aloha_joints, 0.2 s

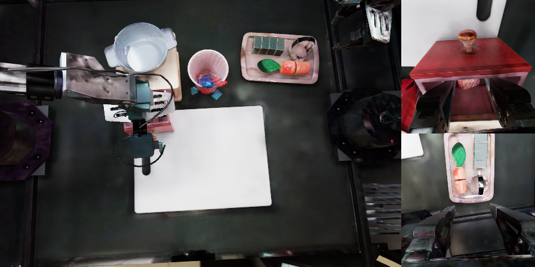R joints -73 -29 45 18 67 -74, 195 -347 154, 2 31 -95, 99 -10 -1, 60. L joints 4 10 22 8 59 85, 54 108 63, 8 0 -100, -9 100 -1, 45. Camera -118 -9 699, 17 -2 -99, -5 -100 1
[0.072, 0.180, 0.385, 0.136, 1.028, 1.490, 0.74, -1.280, -0.509, 0.781, 0.322, 1.169, -1.289, 0.98]

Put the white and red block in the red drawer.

[0.040, 0.132, 0.315, 0.157, 1.167, 1.430, 0.83, -1.337, -0.559, 0.765, 0.354, 1.227, -1.328, 1.00]
